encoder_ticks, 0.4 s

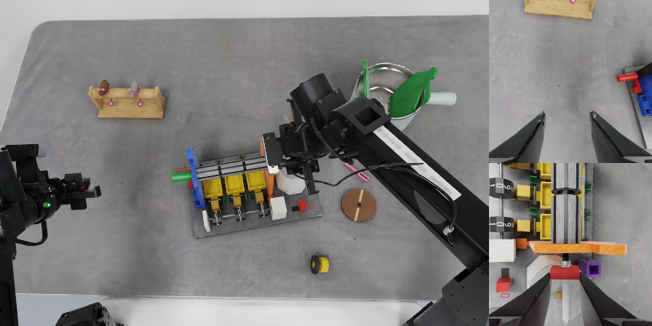R joints 33 98 90 -58 -13 -67, 327 -50 177, 19 37 -91, 95 18 27, 21. L joints 19 54 58 -57 19 10, 251 332 214, 59 -9 -80, 2 -99 12, 33. Camera -1 2 866, 41 4 -91, 2 -100 -3
2423,3162,3077,1387,1896,1281,21,2259,2667,2706,1399,2260,2160,33

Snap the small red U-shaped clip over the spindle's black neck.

2426,3163,3077,1393,1888,1290,0,2259,2667,2706,1399,2260,2160,34
